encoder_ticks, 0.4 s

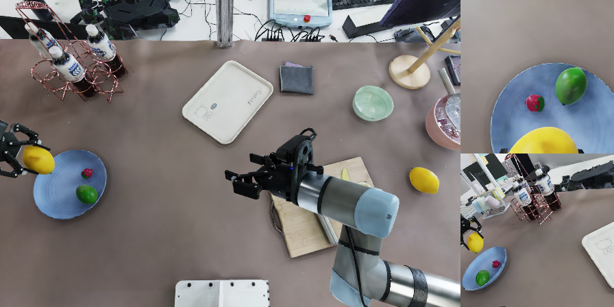R joints 21 -72 108 -28 84 50, 395 -43 236, 44 73 -52, 60 -67 -43, 88. L joints -63 -92 -83 -147 -153 43, 450 521 114, -10 -46 -88, -98 20 1, 68. Camera 212 -14 816, 35 -2 -94, -1 -100 1
2291,1233,3277,1727,3002,2618,88,1327,999,1101,373,307,2542,68

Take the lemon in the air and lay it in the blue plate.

2291,1233,3277,1727,3002,2618,88,1406,926,1227,309,335,2605,28
